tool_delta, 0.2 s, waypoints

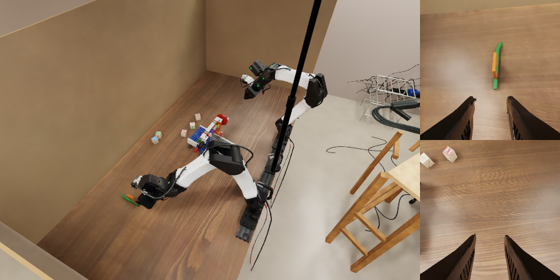R 217 845 1179, -41 86 29, 58 1 82, 34. L -307 957 566, -71 68 20, 38 12 92, 36. Camera 1046, 0 72 70, 100 0 0

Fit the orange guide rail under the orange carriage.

R500500500500500500499 L482513519484497498501
